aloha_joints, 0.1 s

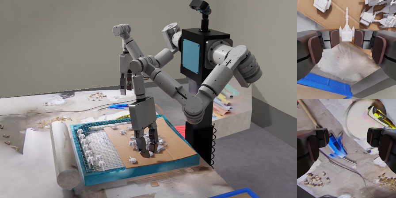R joints 154 -108 -63 -99 121 -142 -11, 364 -435 163, 2 0 -100, 65 76 2, 101. L joints -140 -77 140 -96 -51 127 -4, 482 378 103, -10 15 -98, -84 -55 0, 34. Camera 983 1742 928, -32 -88 -34, -94 34 0
[-2.450, -1.341, 2.445, -1.670, -0.881, 2.209, -0.070, 0.34, 2.688, -1.889, -1.107, -1.724, 2.112, -2.474, -0.185, 1.00]

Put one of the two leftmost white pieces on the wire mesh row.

[-2.452, -1.344, 2.443, -1.669, -0.880, 2.210, -0.089, 0.33, 2.692, -1.894, -1.108, -1.716, 2.112, -2.472, -0.176, 1.00]
